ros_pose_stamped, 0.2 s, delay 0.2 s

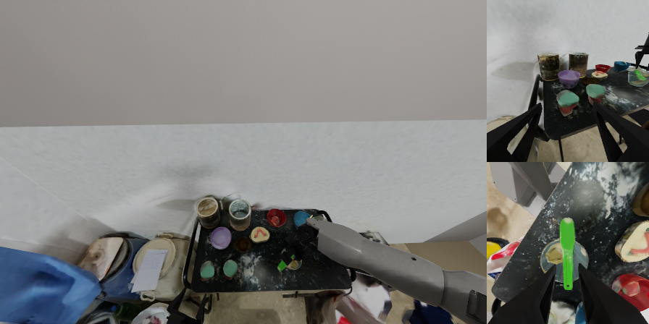R 398 -168 94, -13 16 -98, 78 62 0, 37. L 258 248 107, 96 -28 -5, -28 -96 0, 84. Base. Camera 157 59 897, 74 0 -67, 0 -100 0
right_pose: {position: {x: 0.3976, y: -0.1682, z: 0.0939}, orientation: {x: -0.431, y: -0.896, z: -0.046, w: 0.093}}
right_gripper: {position: 0.0373}
left_pose: {position: {x: 0.2582, y: 0.2481, z: 0.1070}, orientation: {x: 0.719, y: -0.104, z: 0.680, w: 0.099}}
left_gripper: {position: 0.0837}
base: {forward: 0.0000, left: 0.0000, turn_left: 0.000}

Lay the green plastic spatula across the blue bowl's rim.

right_pose: {position: {x: 0.3988, y: -0.1679, z: 0.0787}, orientation: {x: -0.432, y: -0.896, z: -0.046, w: 0.092}}
right_gripper: {position: 0.0381}
left_pose: {position: {x: 0.2581, y: 0.2479, z: 0.1068}, orientation: {x: 0.719, y: -0.104, z: 0.680, w: 0.099}}
left_gripper: {position: 0.0852}
